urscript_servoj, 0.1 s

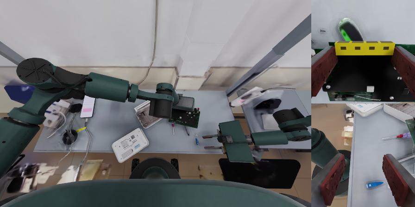R joints 28 49 93 115 -120 -37 -9, 340 -235 114, -3 82 -57, 99 -4 -12, 38. L joints -27 112 21 -73 -89 47 -82, 517 -136 95, 14 -39 -91, -30 -89 33, 55. Base. Head 0 66. Camera 305 -1 626, 41 0 -91, 0 -100 0
servoj([0.4946, 0.8468, 1.6233, 2.0034, -2.0914, -0.6497, -0.1585]) # right
rq_move(143) # right
servoj([-0.4645, 1.9569, 0.3717, -1.2691, -1.5483, 0.8281, -1.4372]) # left
rq_move(93) # left
set_base([0.000, 0.000, 0.0000])
set_head([0.0010, 1.1516])

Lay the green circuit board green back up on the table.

servoj([0.4672, 0.8733, 1.5877, 1.9729, -2.0219, -0.7735, 0.0373]) # right
rq_move(141) # right
rq_move(214) # left
set_base([0.000, 0.000, 0.0002])
